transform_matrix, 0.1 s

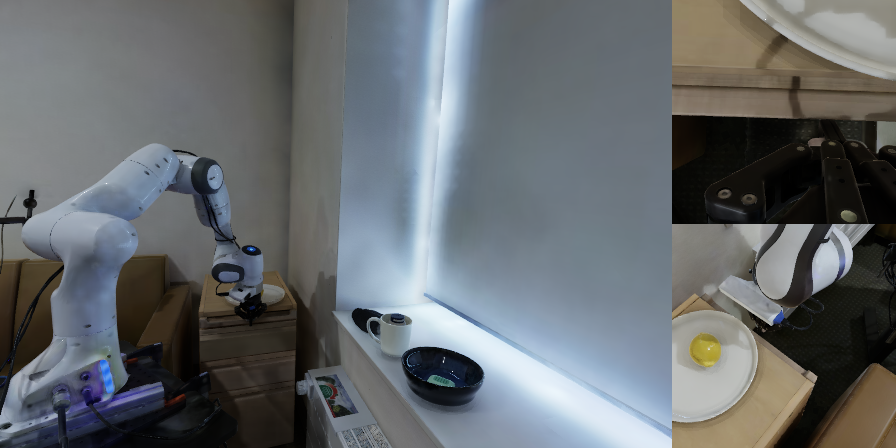R 598 203 -7, 21 27 -94, 82 -57 1, 0. Camera -225 -830 568, 79 59 -13, 60 -80 2
matrix: 0.532 0.821 0.207 0.598 0.774 -0.571 0.275 0.203 0.344 0.014 -0.939 -0.007; gripper: 0.000

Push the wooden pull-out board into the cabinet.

matrix: 0.541 0.819 0.190 0.598 0.770 -0.573 0.280 0.209 0.338 -0.005 -0.941 -0.007
